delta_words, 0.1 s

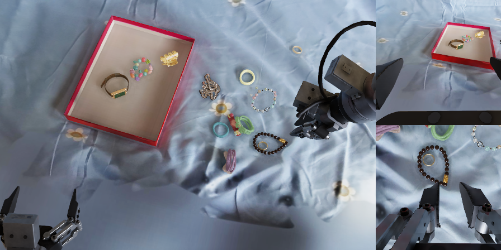R 224 912 460, -38 91 19, 46 0 89, 25. L -243 806 291, 4 26 96, 100 1 -5, 98. Camera 997, 0 89 46, 100 0 0

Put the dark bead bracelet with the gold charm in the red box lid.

R left 5 down 11 away 4 tipaway 0 close 1
